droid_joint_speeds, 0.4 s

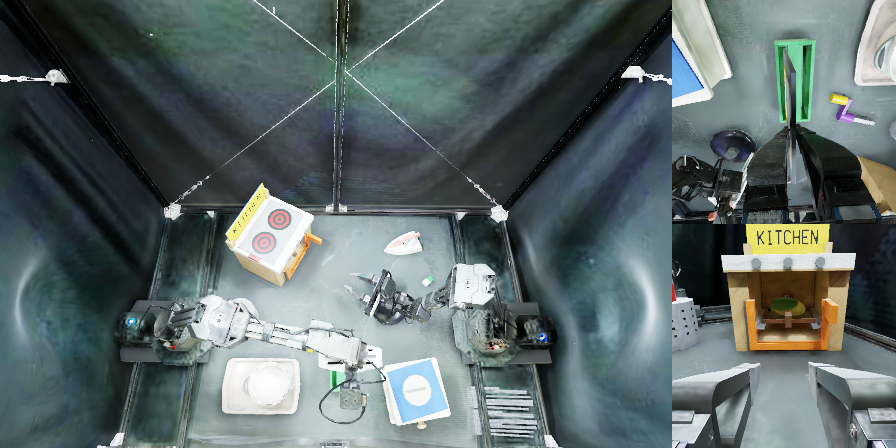R joints -13 25 55 14 -78 -1, 144 -45 80, 43 90 -6, 90 -44 -2, 37. L joints -12 34 -41 1 97 76, -97 -34 181, 1 1 -100, -2 100 1, 4. Camera -219 12 1231, 44 -1 -90, 1 -100 1

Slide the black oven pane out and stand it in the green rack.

[0.00, 0.00, 0.00, 0.00, 0.00, 0.00, 0.47, 0.01, -0.01, 0.09, 0.00, -0.08, 0.01, 1.00]
